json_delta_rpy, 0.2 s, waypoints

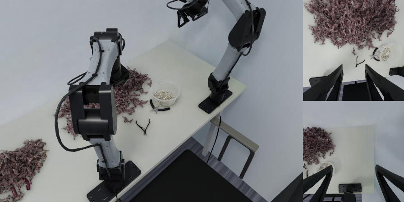R 272 -359 296, 45 1 -89, -3 -100 -2, 98. L 216 117 206, 21 -11 -97, -3 -99 11, 51. Camera -336 447 787, 50 -48 -72, -69 -73 0

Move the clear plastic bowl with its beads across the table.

{"left": {"position": {"x": -9.2, "y": -37.6, "z": -16.6}, "rotation": {"roll": -1.4, "pitch": 3.2, "yaw": 1.0}, "grip": 0.47}}
